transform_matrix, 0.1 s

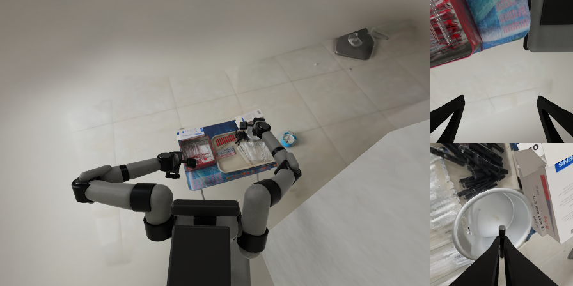R 608 -269 78, 35 -3 -94, 93 -7 35, 5. L 316 176 147, 5 0 -100, -100 3 -5, 89. Camera -163 -24 1222, 51 0 -86, 2 -100 1
right matrix: 0.080 0.933 0.350 0.608 0.997 -0.074 -0.033 -0.269 -0.005 0.352 -0.936 0.078; gripper: 0.005
left matrix: -0.029 -0.999 0.046 0.316 -1.000 0.029 0.003 0.176 -0.004 -0.046 -0.999 0.147; gripper: 0.089

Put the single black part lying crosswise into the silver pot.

right matrix: 0.067 0.927 0.370 0.611 0.998 -0.060 -0.029 -0.267 -0.005 0.371 -0.929 0.079; gripper: 0.002
